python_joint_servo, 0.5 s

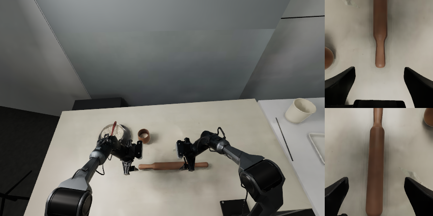R joints 23 105 -61 42 49 -95, 290 -64 82, 0 49 -87, 100 -1 -1, 90. L joints -3 95 -59 -27 56 98, 290 158 98, 3 -37 -93, -100 5 -6, 80. Camera -45 33 914, 63 -2 -78, -6 -100 -2
right.servo_j([0.400, 1.827, -1.070, 0.729, 0.862, -1.655])
right.gripper.move(0.090)
left.servo_j([-0.061, 1.659, -1.029, -0.476, 0.970, 1.704])
left.gripper.move(0.080)

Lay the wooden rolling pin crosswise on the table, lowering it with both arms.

right.servo_j([0.400, 1.826, -1.070, 0.715, 0.863, -1.647])
right.gripper.move(0.091)
left.servo_j([-0.060, 1.657, -1.029, -0.475, 0.970, 1.703])
